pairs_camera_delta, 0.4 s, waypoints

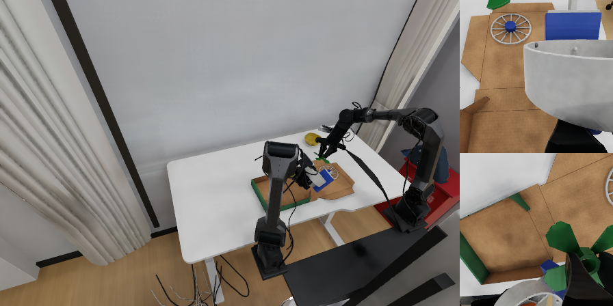R 449 10 1132, -28 76 58, 96 27 11, 21. L 349 121 1058, 72 33 61, 30 64 -71, 34. Camera 961, -1 -73 -69

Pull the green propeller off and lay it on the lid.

R: position x=-14 y=+77 z=+82 rotation rx=+4.8 ry=+11.3 rz=-12.9 grip=-12 | L: position x=+0 y=+0 z=+0 grip=-13
